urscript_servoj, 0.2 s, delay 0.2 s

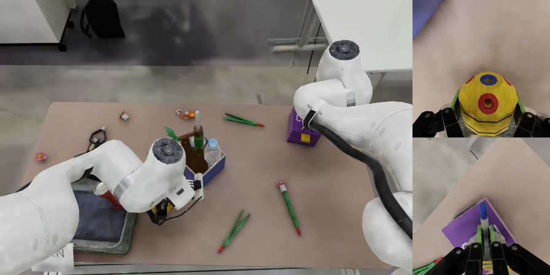R joints 45 13 -44 -115 -3 136 52, 632 -411 121, 19 -18 -97, -70 -72 0, 10. L joints -18 -5 -25 -140 7 129 43, 338 128 45, -1 17 -99, -100 -4 0, 73. Camera 28 -5 952, 51 -2 -86, -2 -100 0
servoj([0.7898, 0.2243, -0.7651, -2.0142, -0.0526, 2.3661, 0.9013]) # right
rq_move(226) # right
servoj([-0.3128, -0.0883, -0.4286, -2.4491, 0.1194, 2.2514, 0.7542]) # left
rq_move(43) # left

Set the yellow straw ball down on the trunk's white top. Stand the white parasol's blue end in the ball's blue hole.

rq_move(255) # right
servoj([-0.3489, -0.2473, -0.4150, -2.4240, 0.0084, 2.0809, 0.8145]) # left
rq_move(161) # left
